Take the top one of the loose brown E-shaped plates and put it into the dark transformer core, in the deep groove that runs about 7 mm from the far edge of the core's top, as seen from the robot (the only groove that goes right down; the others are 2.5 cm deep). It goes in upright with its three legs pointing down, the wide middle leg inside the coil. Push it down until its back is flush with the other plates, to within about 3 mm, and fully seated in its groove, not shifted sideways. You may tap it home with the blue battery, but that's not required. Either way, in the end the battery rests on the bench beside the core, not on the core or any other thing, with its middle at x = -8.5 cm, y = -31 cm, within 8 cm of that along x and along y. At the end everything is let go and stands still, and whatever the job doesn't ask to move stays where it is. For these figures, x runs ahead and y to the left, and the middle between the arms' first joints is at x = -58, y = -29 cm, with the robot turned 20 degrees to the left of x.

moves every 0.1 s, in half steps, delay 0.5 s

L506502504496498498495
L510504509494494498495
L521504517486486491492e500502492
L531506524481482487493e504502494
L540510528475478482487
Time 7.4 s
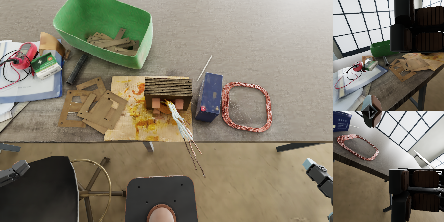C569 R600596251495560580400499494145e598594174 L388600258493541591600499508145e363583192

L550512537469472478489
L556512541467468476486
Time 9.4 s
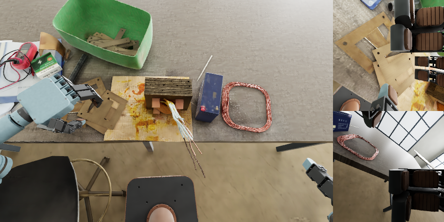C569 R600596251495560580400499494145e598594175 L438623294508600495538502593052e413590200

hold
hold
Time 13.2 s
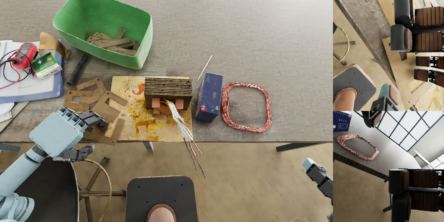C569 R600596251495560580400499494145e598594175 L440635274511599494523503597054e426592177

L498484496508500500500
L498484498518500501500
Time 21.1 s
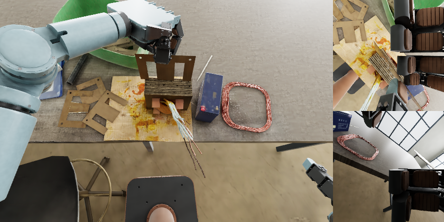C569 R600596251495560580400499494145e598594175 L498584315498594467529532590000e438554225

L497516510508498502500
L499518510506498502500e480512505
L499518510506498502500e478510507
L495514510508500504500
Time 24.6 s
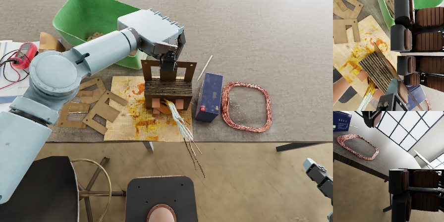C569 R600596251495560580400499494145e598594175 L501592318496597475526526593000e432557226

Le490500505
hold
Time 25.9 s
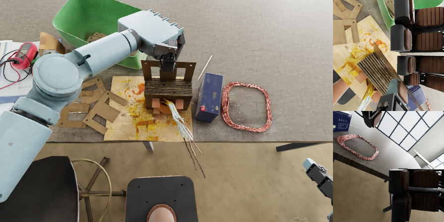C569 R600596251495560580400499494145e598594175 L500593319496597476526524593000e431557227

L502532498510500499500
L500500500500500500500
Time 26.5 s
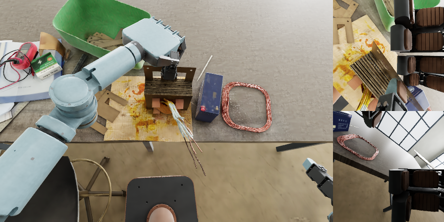C569 R600596251495560580400499494145e598594175 L501597320493599488527513595000e433560224

hold
hold
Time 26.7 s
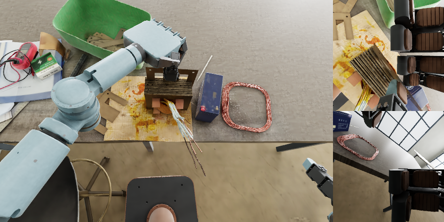C569 R600596251495560580400499494145e598594175 L501597320493599488527513595000e434560223

L500498498
L498496496
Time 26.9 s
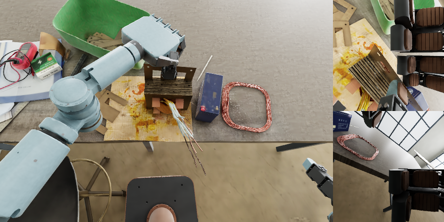C569 R600596251495560580400499494145e598594175 L501597320493599488527513596000e434560223

L498492498500500496500
L498488498500500492500
L500492496498500492500
L498496498
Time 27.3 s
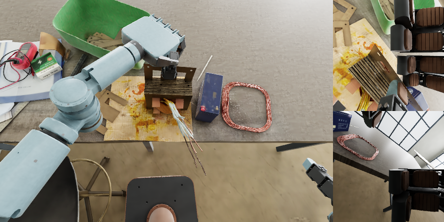C569 R600596251495560580400499494145e598594175 L501597320494599488526513596000e433560223

hold
hold
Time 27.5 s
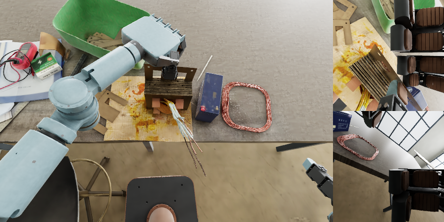C569 R600596251495560580400499494145e598594175 L502596319496599488527513596000e433562223

hold
hold
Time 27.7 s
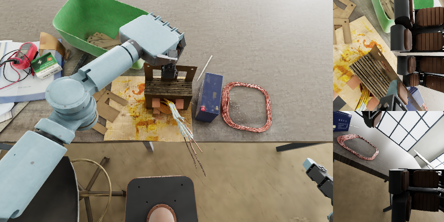C569 R600596251495560580400499494145e598594175 L501595319498599488527512596000e432562223

L500502500500500498500
L500504500
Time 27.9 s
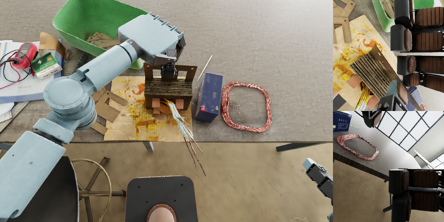C569 R600596251495560580400499494145e598594175 L501595319499599487527512596000e432563223

L500508500500500498500
L500510500
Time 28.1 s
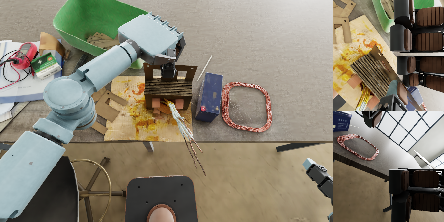C569 R600596251495560580400499494145e598594175 L501595319499599488527512596000e432563223

L502510498502500498500
L500510500
L500514500
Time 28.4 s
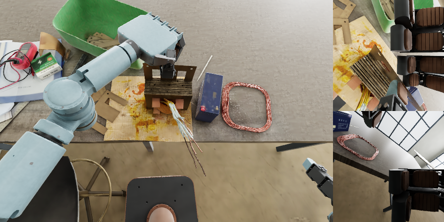C569 R600596251495560580400499494145e598594175 L501595319499599488527512596000e432563222

L500516500502500498500
L500520500504500498500
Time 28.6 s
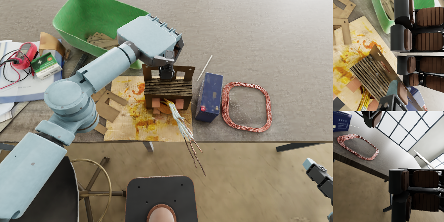C569 R600596251495560580400499494145e598594175 L500596319499599489527511596000e433563222

L500526498
L500528498502500496500
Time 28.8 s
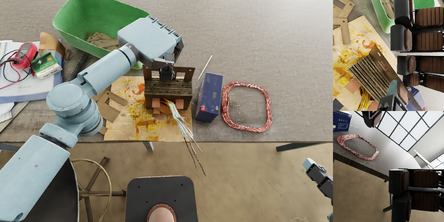C569 R600596251495560580400499494145e598594175 L500598319499599490527510596000e434563221

L500528498504500496500
L500522498
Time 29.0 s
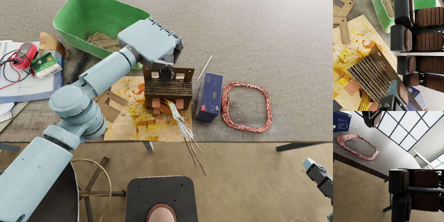C569 R600596251495560580400499494145e598594175 L500599320499600492528508596000e436563220

L500514500
L500506502
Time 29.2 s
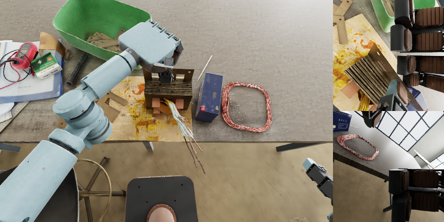C569 R600596251495560580400499494145e598594175 L501601319499600492528507596000e437563219

hold
hold
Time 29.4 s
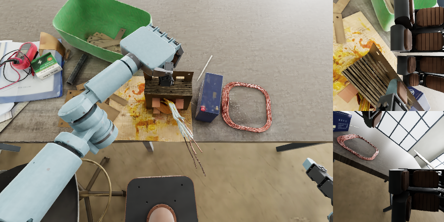C569 R600596251495560580400499494145e598594175 L501604319500600495528505596000e439562219

hold
L500502500504500502500
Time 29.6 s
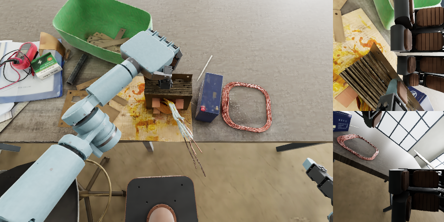C569 R600596251495560580400499494145e598594175 L500607319500600494528506596000e440561219

L502504500506500504500
L504502500506500504500
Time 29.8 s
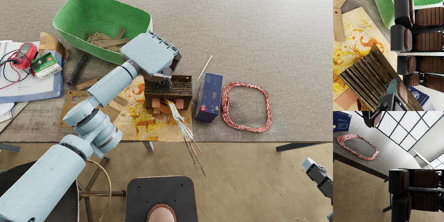C569 R600596251495560580400499494145e598594175 L500607319500600494528506596000e440561219

L506502498506500504500
hold
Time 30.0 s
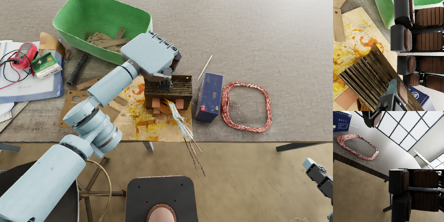C569 R600596251495560580400499494145e598594175 L500607319500600494528506596000e440561219

hold
hold
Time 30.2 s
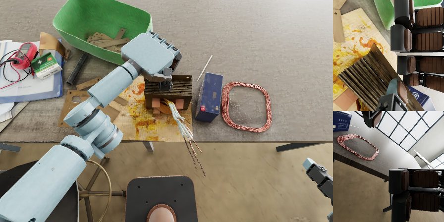C569 R600596251495560580400499494145e598594175 L500607319499600496528504596000e440561219

hold
L500502500
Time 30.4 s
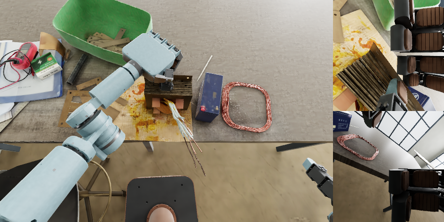C569 R600596251495560580400499494145e598594175 L501607319497600498528503596000e441561218

hold
L500504500
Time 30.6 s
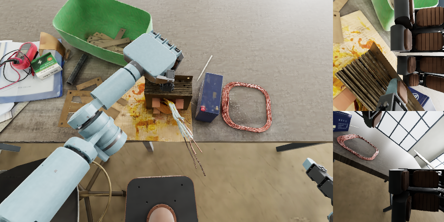C569 R600596251495560580400499494145e598594175 L501607319497600498528502596000e442560218

L500506500
L500504500500500500514
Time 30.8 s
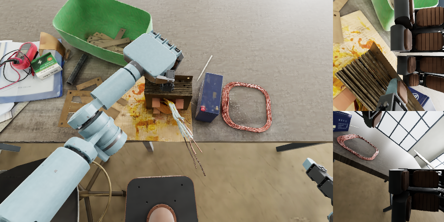C569 R600596251495560580400499494145e598594175 L501607319497600498528502596000e442560218

L502500500500500500506
hold
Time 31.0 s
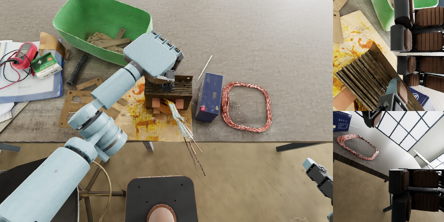C569 R600596251495560580400499494145e598594175 L501607319497600499528502596000e442560218

hold
L500498500500500500510
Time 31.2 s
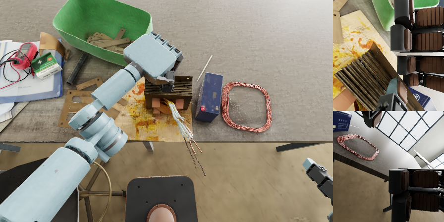C569 R600596251495560580400499494145e598594175 L501608319497600498528502596002e442560218

L500498500500500500510
L500494500500500500517e488510499
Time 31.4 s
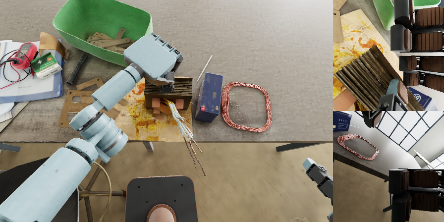C569 R600596251495560580400499494145e598594175 L501608319497600498528503596007e442560219

L500490500500500500514e486512499
L498476502502500502521
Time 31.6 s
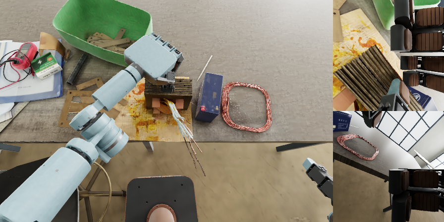C569 R600596251495560580400499494145e598594175 L501608319497600498528503596005e442560219

L500460500500500500517
L486452497502500502527
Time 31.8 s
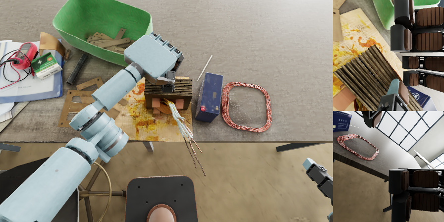C569 R600596251495560580400499494145e598594175 L502608319498600498528502596010e442560218

L470450494504500504521
L460464494506500506535
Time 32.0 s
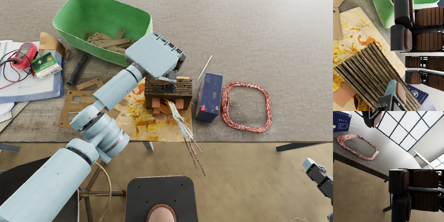C569 R600596251495560580400499494145e598594175 L502607318498600498528503596022e441561218

L454480491506500504527
L451482485506502504512e394506524
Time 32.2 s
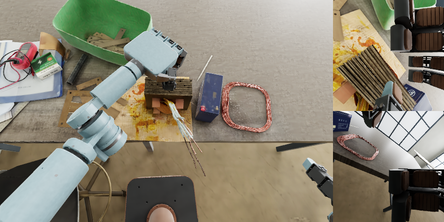C569 R600596251495560580400499494145e598594175 L503602318500600497528503596037e438564218

L455486487504502506500e432512506
L431482484504500506528
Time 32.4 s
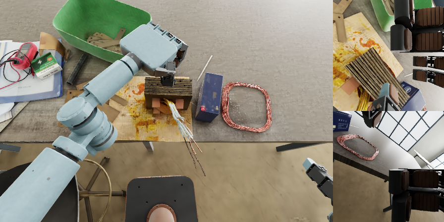C569 R600596251495560580400499494145e598594175 L500597317500600495527504596055e430567219

L415476477502498502528
L411476475502498502538
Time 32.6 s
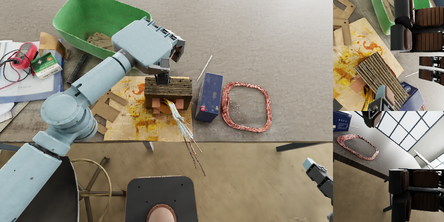C569 R600596251495560580400499494145e598594175 L496595316500600496527504596080e419570222

L418476471500500502527
L439482478500500500522
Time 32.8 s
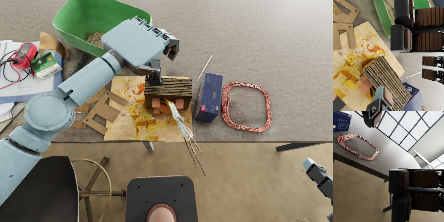C569 R600596251495560580400499494145e598594175 L490591314499600498528503596088e410572222

L459488488502500500512
L480494493500500500506e493508490
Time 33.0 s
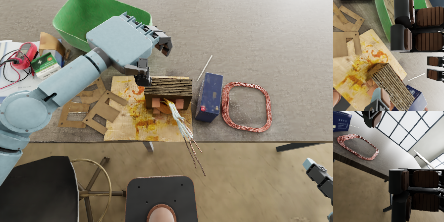C569 R600596251495560580400499494145e598594175 L483589312498600498527503596106e406575220

L496498496e506506494
L504500496
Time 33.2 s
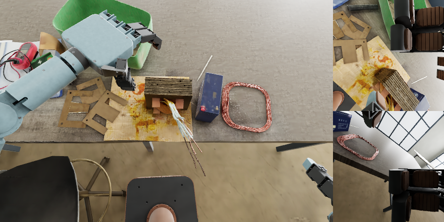C569 R600596251495560580400499494145e598594175 L472586309498600498527503596134e399578217

hold
hold
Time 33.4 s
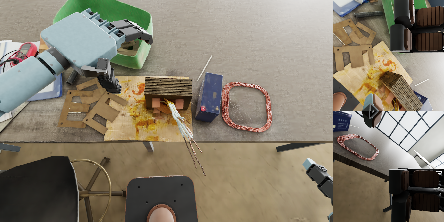C569 R600596251495560580400499494145e598594175 L469585308497600498527502596142e396578216

hold
hold
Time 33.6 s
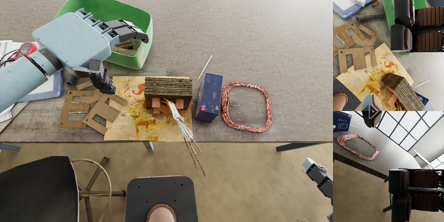C569 R600596251495560580400499494145e598594175 L468585308497600498527503596142e396579216

hold
hold
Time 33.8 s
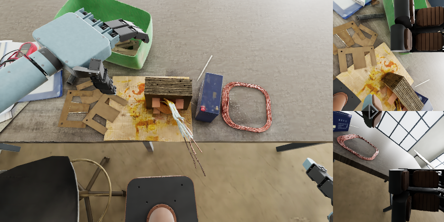C569 R600596251495560580400499494145e598594175 L468585308497600498527503596142e396579216

hold
hold
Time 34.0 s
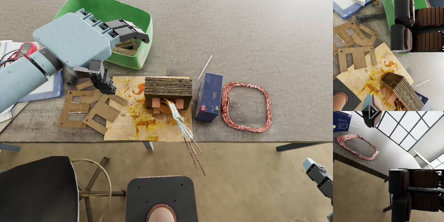C569 R600596251495560580400499494145e598594175 L468585308497600498527503596142e396579216

hold
hold
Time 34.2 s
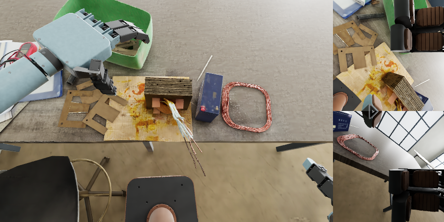C569 R600596251495560580400499494145e598594175 L468586308497600498527503596142e396579216

hold
hold
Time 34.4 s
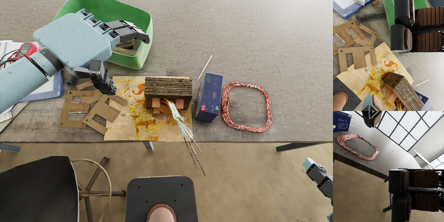C569 R600596251495560580400499494145e598594175 L468586308497600498527503596142e396579216

done
